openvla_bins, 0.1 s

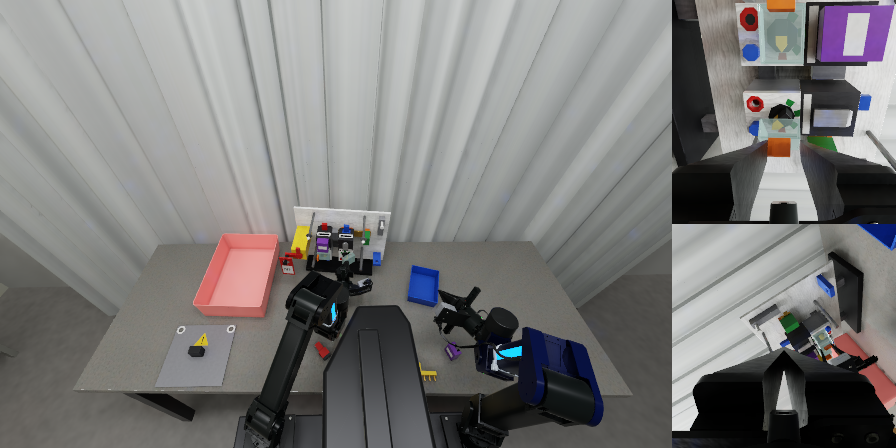R 322 209 846, -44 -52 74, -38 85 37, 0. L 37 151 1008, 17 -68 71, 0 -73 -69, 29. Camera 996, -1 -70 -72

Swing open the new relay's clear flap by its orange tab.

128 128 128 128 128 128 0 131 129 127 127 121 121 40
